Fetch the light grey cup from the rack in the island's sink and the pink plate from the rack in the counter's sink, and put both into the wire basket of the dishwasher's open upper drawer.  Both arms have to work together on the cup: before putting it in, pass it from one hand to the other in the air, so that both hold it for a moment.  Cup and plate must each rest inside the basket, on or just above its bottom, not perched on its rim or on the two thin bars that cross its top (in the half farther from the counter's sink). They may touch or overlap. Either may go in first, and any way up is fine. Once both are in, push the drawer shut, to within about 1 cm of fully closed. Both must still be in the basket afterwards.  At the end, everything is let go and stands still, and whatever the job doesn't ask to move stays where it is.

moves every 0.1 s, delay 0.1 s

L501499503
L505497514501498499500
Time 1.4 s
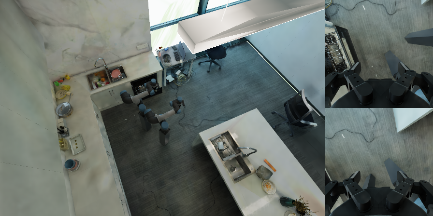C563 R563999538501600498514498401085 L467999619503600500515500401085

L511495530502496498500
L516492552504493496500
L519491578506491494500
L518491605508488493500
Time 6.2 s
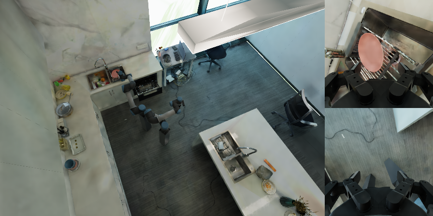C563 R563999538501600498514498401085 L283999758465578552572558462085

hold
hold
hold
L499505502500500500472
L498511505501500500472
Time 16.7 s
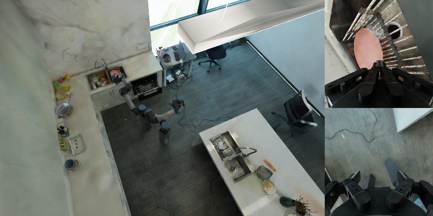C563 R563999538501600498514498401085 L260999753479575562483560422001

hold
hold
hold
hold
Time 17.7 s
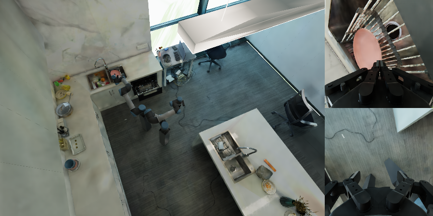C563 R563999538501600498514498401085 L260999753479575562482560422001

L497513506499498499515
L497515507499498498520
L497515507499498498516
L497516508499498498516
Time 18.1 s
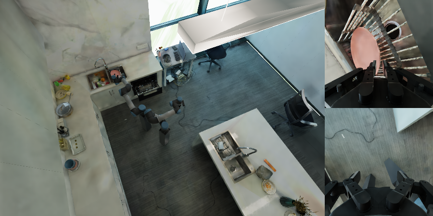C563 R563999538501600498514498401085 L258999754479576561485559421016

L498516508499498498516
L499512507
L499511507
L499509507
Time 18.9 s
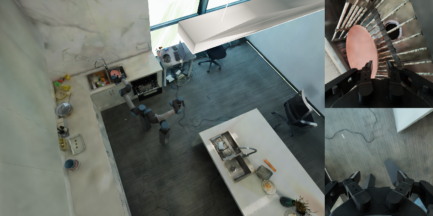C563 R563999538501600498514498401085 L257999757480577560487559420033

L500507507
L500506507
L500506506
L501505506
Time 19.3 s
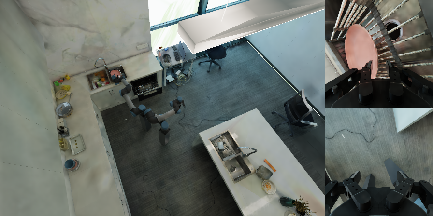C563 R563999538501600498514498401085 L256999758480577560487559420033

L501505505
L501504505
L501504504
L501504504
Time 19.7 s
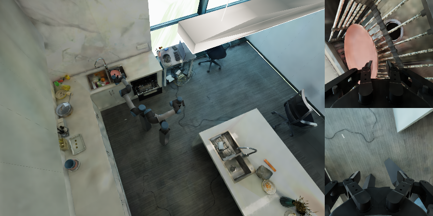C563 R563999538501600498514498401085 L256999759480577560487559420033

L501504504
L501504504
L501503504
L501503504
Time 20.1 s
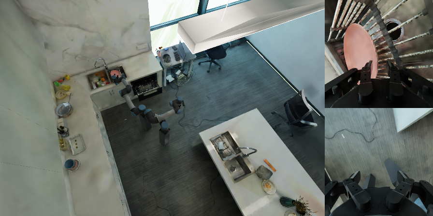C563 R563999538501600498514498401085 L256999760480577560487559420033

L501503504
L501503504
L501503504
L501503504
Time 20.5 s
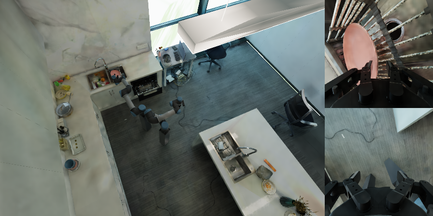C563 R563999538501600498514498401085 L256999760480577560487559420033

L501502503500500500468
L502502503500500500468
L502501502500500500468
L502501502
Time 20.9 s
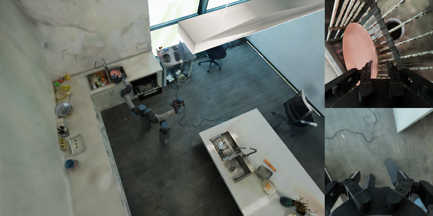C563 R563999538501600498514498401085 L255999761480577560488559420026

L502500502500501500481
L501501501500500500491
L500502500500500500492
L500503499500500500492
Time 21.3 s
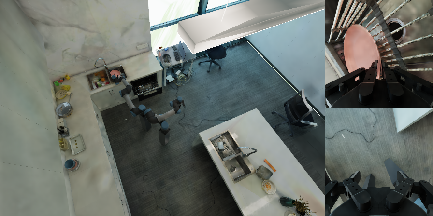C563 R563999538501600498514498401085 L256999762480577561487559421008

L500503499
L500503499
L500503498
L500503498
L500503498
L500503498
L500503498
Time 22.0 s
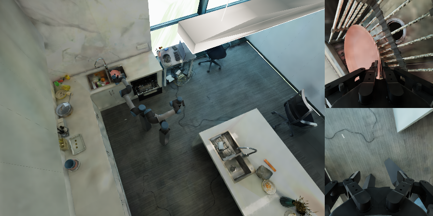C563 R563999538501600498514498401085 L256999762479576561487560421008

L500503498
L500503498
L500503498
L500503498
L499498497
L498493496
L497488495
L496483494
L495480493
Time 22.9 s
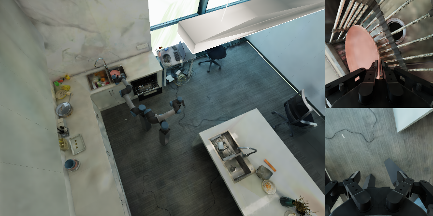C563 R563999538501600498514498401085 L256999761480577561487559421007

L494477493
L495480495
L496484496
L497488498
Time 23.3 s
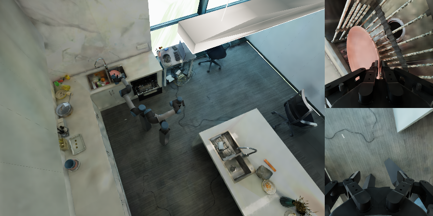C563 R563999538501600498514498401085 L255999760480577560487559420007

L497490498
L498491499
L498492499
L498493499
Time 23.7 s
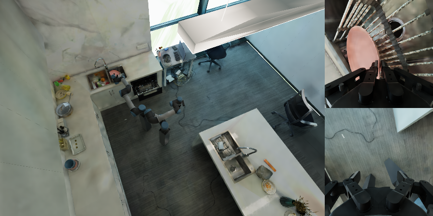C563 R563999538501600498514498401085 L255999760480577560487559420007

L498495499
L499497499
hold
hold
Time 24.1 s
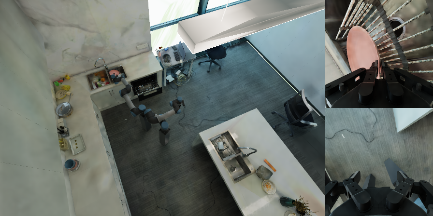C563 R563999538501600498514498401085 L254999759480577561487559420007

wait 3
L500495500
L500489499
L499483498
L499479498
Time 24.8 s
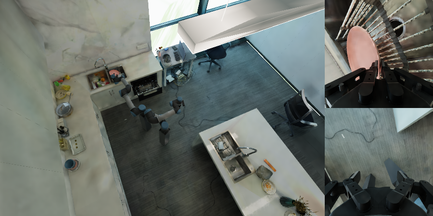C563 R563999538501600498514498401085 L254999759479577561487559421007

L499477497
L499478497
L500478496
L502478495
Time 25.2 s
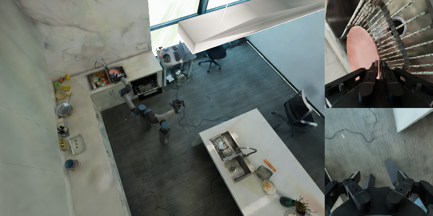C563 R563999538501600498514498401085 L254999759479577561487559421007

L503477494
L504477493
L504478493
L505478493
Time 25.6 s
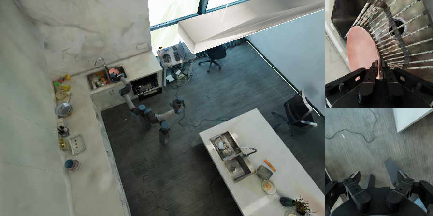C563 R563999538501600498514498401085 L255999758479577561487559421007

L505478493
L505477493
L505477493
L505478494
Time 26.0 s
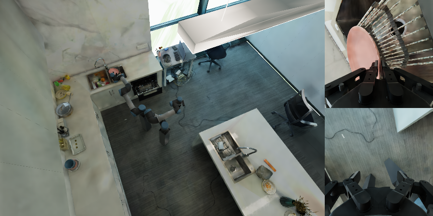C563 R563999538501600498514498401085 L256999756480577561487559420007

L504483496
L503489497
L502494499
L501497499
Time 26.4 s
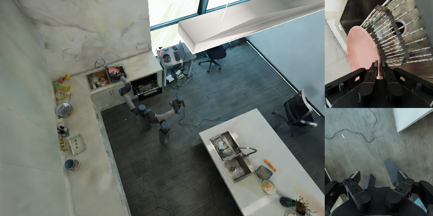C563 R563999538501600498514498401085 L257999755479577561487559421007

hold
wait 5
L503500501
L508500504499499499493
L518499507499497497493
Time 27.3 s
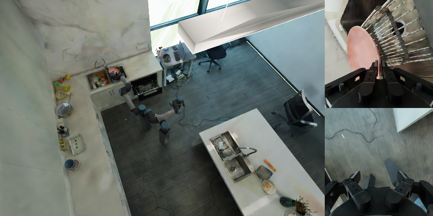C563 R563999538501600498514498401085 L257999754480577560487559420007

L530498511498495495493
L544497515497493493493
L558496518496491491493
L571495519495489489493
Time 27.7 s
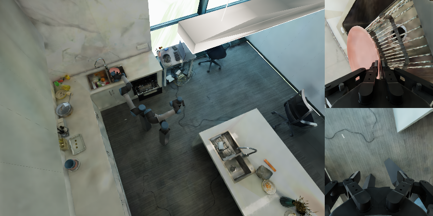C563 R563999538501600498514498401085 L265999757481579558493558419007

L583494519494487488493
L595493518493485488493
L605492515492483487493
L614491511491481488493
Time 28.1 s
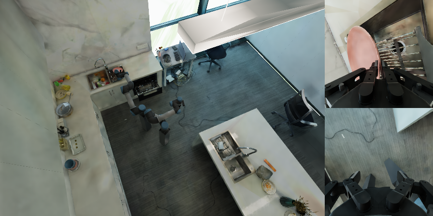C563 R563999538501600498514498401085 L285999762483584552508554416007

L622491505490480488493
L628490498490478489493
L632490489490477490493
L602492489493482493493
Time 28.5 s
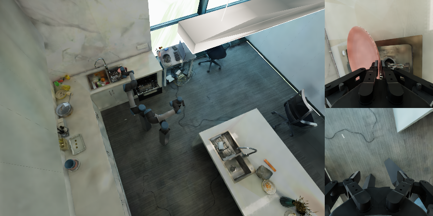C563 R563999538501600498514498401085 L314999764484589542528545415007

L603492482493481495493
L604492475493480496493
L613491466492478497493
L619491456493476499493
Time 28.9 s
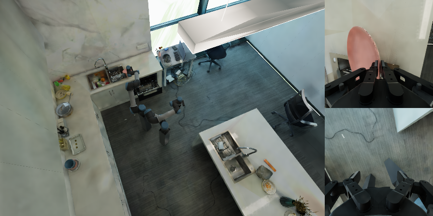C563 R563999538501600498514498401085 L340999760482592533544538419007

L620490447493475500493
L591492456495480501493
L587492451497480503493
L583492445498480504493
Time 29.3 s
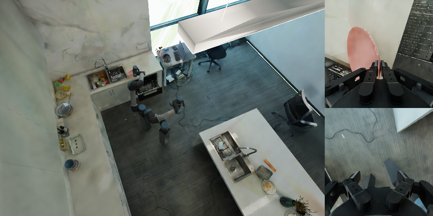C563 R563999538501600498514498401085 L366999749476594524559534426007

L584492437499479505493
L584492429500478507493
L579492425502479508493
L572493423504479509493
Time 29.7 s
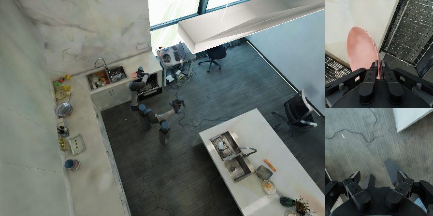C563 R563999538501600498514498401085 L384999736470593519568535436007

L564493423505481509493
L555494425507482510493
L547495428508484509493
L539496432509485509493
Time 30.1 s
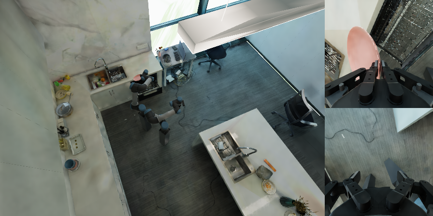C563 R563999538501600498514498401085 L402999716458589516575544451007

L532496437509487509493
L526497444509488508493
L520498450509490507493
L516499457508492506493
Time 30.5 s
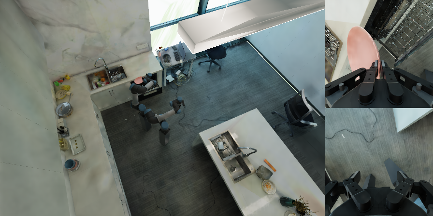C563 R563999538501600498514498401085 L410999701450585518577553463007

L512499465507494505493
L509500472506495504493
L506500481505497503493
L504500488503498502493
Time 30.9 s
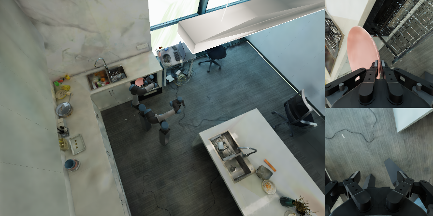C563 R563999538501600498514498401085 L413999693446582520576557470007

L502500493
L501501497
hold
hold
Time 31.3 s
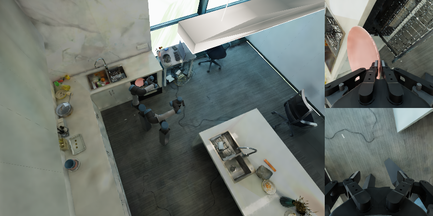C563 R563999538501600498514498401085 L413999691445581521576559471007

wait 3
L501503503
L503512512500498500493
L506527524500496500493
L509545539500494500493
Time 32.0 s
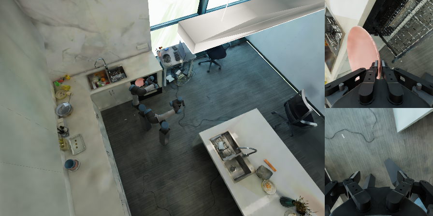C563 R563999538501600498514498401085 L414999692445581521576559472007

L510566553500492500493
L509588563500490499493
L506610568500488499493
L503592553500490499493
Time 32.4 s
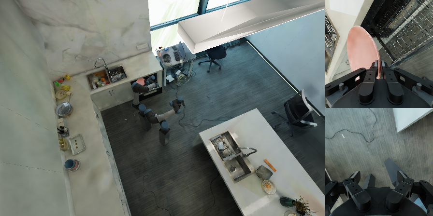C563 R563999538501600498514498401085 L416999703444581517577559476007

L498606552500490500493
L492620548500489500493
L492598537500491500493
L487613534500490500493
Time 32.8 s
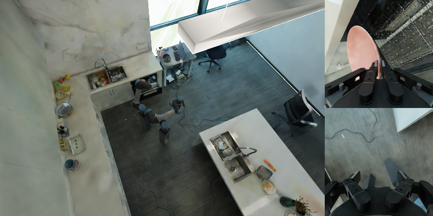C563 R563999538501600498514498401085 L416999718442581511579559484007

L482621528500490500493
L485597520500492500493
L481604516501492499493
L480601510501492499493
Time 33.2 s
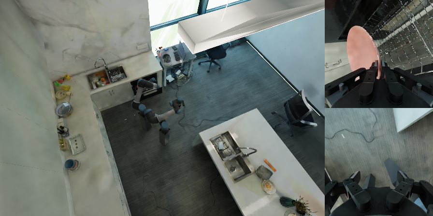C563 R563999538501600498514498401085 L413999723441581508580559489007

L480595506501493499493
L482578503500494500493
L487554501500496500493
L492533501
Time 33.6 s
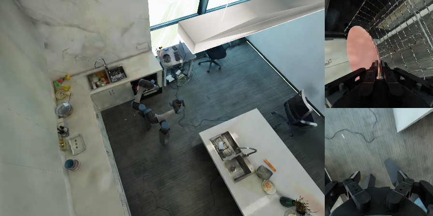C563 R563999538501600498514498401085 L409999725441581505581559494007

L495517501
L497508501
L498504501
L498502501
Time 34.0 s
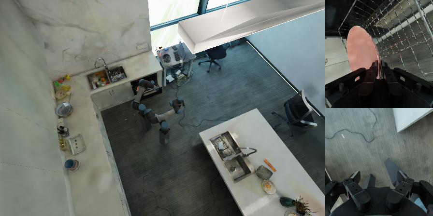C563 R563999538501600498514498401085 L407999725441581504581559495007

L499501501
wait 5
L498504503
L496509507
L495513510
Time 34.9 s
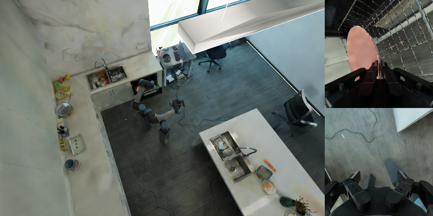C563 R563999538501600498514498401085 L407999725441581504581559495007

L494516513
L494515512
L493516513
L493516513
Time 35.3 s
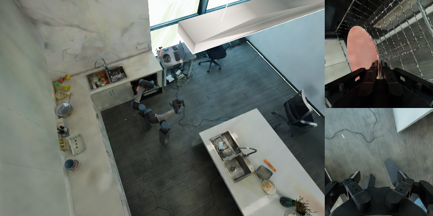C563 R563999538501600498514498401085 L406999728441581504581559495007

L493516513
L493515513
L493514512
L494512510
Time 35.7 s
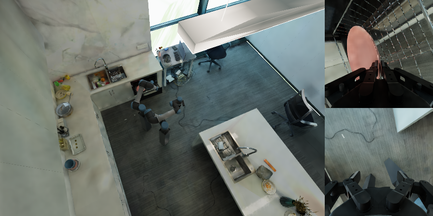C563 R563999538501600498514498401085 L404999731441581504581559495007

L495512508
L496512506
L497512505
L497511504
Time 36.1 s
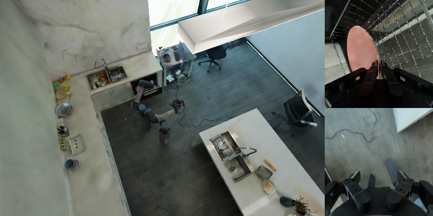C563 R563999538501600498514498401085 L403999733441581504581559495007

L498510503
L498510503
L498509502
L498508502
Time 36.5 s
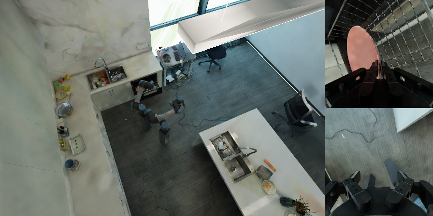C563 R563999538501600498514498401085 L402999734441581504581559495007

L498507502
L498506502
L498506502
L499505501
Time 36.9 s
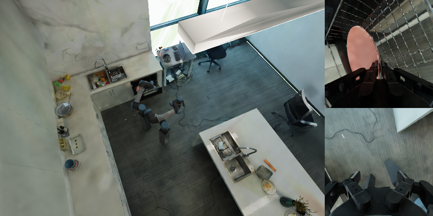C563 R563999538501600498514498401085 L402999734441581504581559495007

L499505501
L499504501
L499504501
L499504501
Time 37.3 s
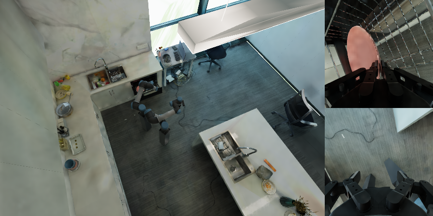C563 R563999538501600498514498401085 L402999734441581504581559495007

L499504501
L499504501
L499504501
L499504502
